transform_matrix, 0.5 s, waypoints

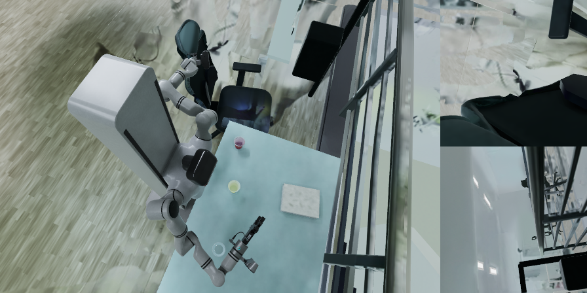R 397 -93 292, 31 94 11, -11 15 -98, 64. L -293 724 307, -24 75 -62, 29 -56 -78, 0. Camera 266 -294 1454, -15 39 -91, 93 36 0
right matrix: 0.945 -0.111 0.308 0.397 -0.290 0.153 0.945 -0.093 -0.152 -0.982 0.112 0.292; gripper: 0.064
left matrix: 0.929 0.287 -0.236 -0.293 0.362 -0.558 0.747 0.724 0.082 -0.779 -0.622 0.307; gripper: 0.000

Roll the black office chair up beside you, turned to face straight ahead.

right matrix: 0.945 -0.112 0.308 0.397 -0.290 0.153 0.945 -0.092 -0.153 -0.982 0.112 0.292
left matrix: 0.857 0.275 -0.435 -0.384 0.514 -0.418 0.749 0.728 0.024 -0.866 -0.499 0.322
